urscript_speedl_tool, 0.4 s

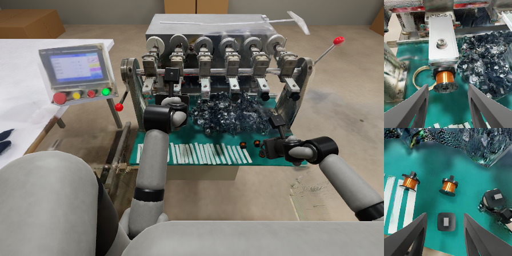R 286 565 459, -17 74 65, 97 0 25, 39. L -53 401 528, 8 45 89, 100 1 -9, 44. Base. Camera 629, 0 71 70, 100 0 0

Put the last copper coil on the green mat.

speedl(in_tool([0.023, 0.006, -0.020, -0.01, 0.01, 0.01]), a=5) # right
rq_move(141) # right
speedl(in_tool([0.007, 0.002, 0.013, -0.01, 0.00, 0.00]), a=5) # left
rq_move(146) # left
set_base([0.000, 0.000, 0.000])
